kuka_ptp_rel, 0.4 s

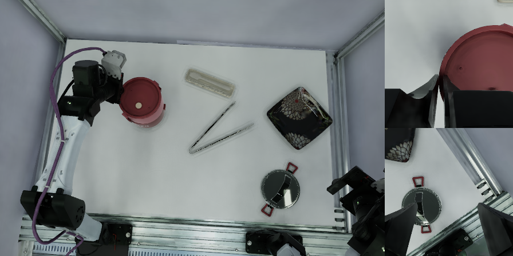R joints -36 61 71 -62 0 0, 200 -449 255, 51 -37 -78, -58 -81 1, 89. L joints -3 111 99 -38 13 13, 494 258 184, 63 -25 -74, -35 -94 2, 9. Camera 197 -1 1009, 21 1 -98, 6 -100 0

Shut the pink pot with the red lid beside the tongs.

R: GRIP(90.4)
L: PTP_REL {A1 -0.08, A2 0.30, A3 2.92, A4 -2.69, A5 -0.07, A6 -0.53}
L: GRIP(28.1)
